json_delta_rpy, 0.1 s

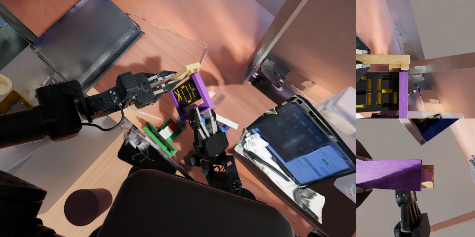R 324 19 180, 76 58 29, -64 59 49, 34. L 384 118 187, 68 -69 -25, -73 -67 -14, 13. Camera 154 28 853, 19 6 -98, 31 -95 0

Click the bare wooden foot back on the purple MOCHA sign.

{"right": {"grip": 0.00}, "left": {"position": {"x": -2.2, "y": -1.5, "z": -0.4}, "grip": 0.00}}
